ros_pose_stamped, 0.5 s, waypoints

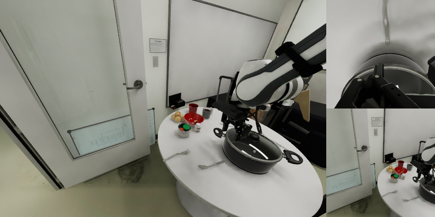R 559 137 169, -4 2 -100, 93 -36 -4, 69. Camera 410 657 537, 72 -51 -47, -57 -82 1
pose: {position: {x: 0.5586, y: 0.1366, z: 0.1693}, orientation: {x: -0.826, y: -0.564, z: 0.010, w: 0.018}}
gripper: {position: 0.0693}

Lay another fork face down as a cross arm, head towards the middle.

pose: {position: {x: 0.5544, y: 0.2150, z: 0.1468}, orientation: {x: -0.809, y: -0.588, z: -0.001, w: 0.001}}
gripper: {position: 0.0698}
